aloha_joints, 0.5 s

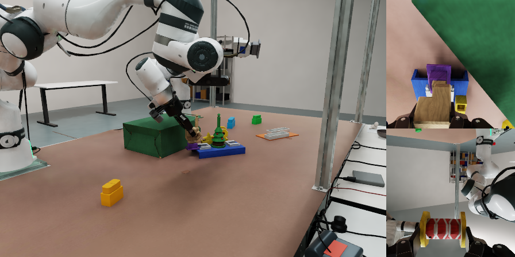R joints -5 53 37 -63 63 91 72, 600 -61 428, -46 89 5, -89 -46 1, 60. L joints -35 55 -38 -72 60 93 42, 460 0 102, 34 44 -83, -81 58 -3, 41. Camera 1120 -907 397, -57 79 -24, 81 58 0
[-0.617, 0.966, -0.657, -1.249, 1.050, 1.626, 0.739, 0.46, -0.093, 0.923, 0.651, -1.101, 1.098, 1.580, 1.265, 0.67]

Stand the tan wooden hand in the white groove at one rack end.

[-0.552, 0.925, -0.659, -1.328, 1.052, 1.666, 0.746, 0.01, -0.093, 0.923, 0.651, -1.101, 1.098, 1.580, 1.265, 0.23]
